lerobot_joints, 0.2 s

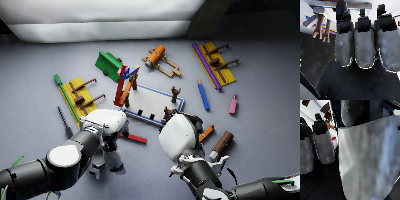R joints -37 -79 27 -103 -73 -1, 328 -81 89, 22 -26 -94, -87 -49 -7, 23, tips 23 98 80, 27 52 86, 23 74 8, 40 72 -2, 58 70 -13. L joints 36 -51 35 79 32 -49, 311 104 80, -28 -63 -72, 95 -7 -31, 90, tips 31 -132 70, 34 -18 82, 15 -76 6, 30 -74 -6, 46 -72 -18. Camera 166 40 744, 40 -2 -92, -6 -100 0
{"right_j1.pos": -37.3, "right_j2.pos": -78.5, "right_j3.pos": 27.4, "right_j4.pos": -102.9, "right_j5.pos": -72.8, "right_j6.pos": -0.5, "right_grip.pos": 24, "right_thumb_x.pos": 23.1, "right_thumb_y.pos": 97.6, "right_thumb_z.pos": 79.5, "right_index_x.pos": 26.9, "right_index_y.pos": 52.4, "right_index_z.pos": 85.5, "right_middle_x.pos": 23.1, "right_middle_y.pos": 74.4, "right_middle_z.pos": 8.0, "right_ring_x.pos": 40.5, "right_ring_y.pos": 72.0, "right_ring_z.pos": -2.4, "right_little_x.pos": 57.7, "right_little_y.pos": 69.6, "right_little_z.pos": -13.0, "left_j1.pos": 35.7, "left_j2.pos": -51.4, "left_j3.pos": 35.0, "left_j4.pos": 78.8, "left_j5.pos": 32.4, "left_j6.pos": -48.9, "left_grip.pos": 92, "left_thumb_x.pos": 30.6, "left_thumb_y.pos": -132.2, "left_thumb_z.pos": 70.1, "left_index_x.pos": 33.6, "left_index_y.pos": -18.2, "left_index_z.pos": 81.7, "left_middle_x.pos": 14.9, "left_middle_y.pos": -75.9, "left_middle_z.pos": 5.7, "left_ring_x.pos": 30.1, "left_ring_y.pos": -74.2, "left_ring_z.pos": -5.6, "left_little_x.pos": 45.5, "left_little_y.pos": -72.4, "left_little_z.pos": -17.9}

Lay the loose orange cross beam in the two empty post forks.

{"right_j1.pos": -42.6, "right_j2.pos": -82.9, "right_j3.pos": 28.8, "right_j4.pos": -107.9, "right_j5.pos": -73.4, "right_j6.pos": -7.1, "right_grip.pos": 31, "right_thumb_x.pos": 23.1, "right_thumb_y.pos": 96.9, "right_thumb_z.pos": 79.4, "right_index_x.pos": 26.9, "right_index_y.pos": 52.5, "right_index_z.pos": 85.5, "right_middle_x.pos": 23.1, "right_middle_y.pos": 74.4, "right_middle_z.pos": 8.0, "right_ring_x.pos": 40.5, "right_ring_y.pos": 72.0, "right_ring_z.pos": -2.4, "right_little_x.pos": 57.7, "right_little_y.pos": 69.6, "right_little_z.pos": -13.0, "left_j1.pos": 35.7, "left_j2.pos": -51.4, "left_j3.pos": 35.0, "left_j4.pos": 78.8, "left_j5.pos": 32.4, "left_j6.pos": -48.9, "left_grip.pos": 98, "left_thumb_x.pos": 30.7, "left_thumb_y.pos": -131.9, "left_thumb_z.pos": 70.1, "left_index_x.pos": 33.7, "left_index_y.pos": -18.6, "left_index_z.pos": 81.7, "left_middle_x.pos": 14.9, "left_middle_y.pos": -75.9, "left_middle_z.pos": 5.7, "left_ring_x.pos": 30.1, "left_ring_y.pos": -74.2, "left_ring_z.pos": -5.6, "left_little_x.pos": 45.5, "left_little_y.pos": -72.4, "left_little_z.pos": -17.9}
